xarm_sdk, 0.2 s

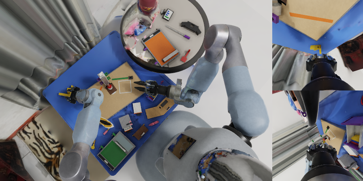R 409 -104 141, 85 49 -21, -41 34 -85, 39. L 676 199 67, 61 34 -72, -47 88 2, 33. Camera 267 52 1304, 10 -11 -99, -73 -69 0
right.set_servo_cartesian([409.3, -104.0, 140.6, -104.1, 29.3, -67.2])
right.set_gripper_position(319)
left.set_servo_cartesian([675.7, 199.5, 66.8, 178.5, 43.9, -153.2])
left.set_gripper_position(267)

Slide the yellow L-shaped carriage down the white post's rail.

right.set_servo_cartesian([409.4, -103.8, 140.7, -104.2, 29.4, -67.3])
left.set_servo_cartesian([681.1, 203.3, 63.7, 179.3, 44.3, -149.7])
left.set_gripper_position(273)
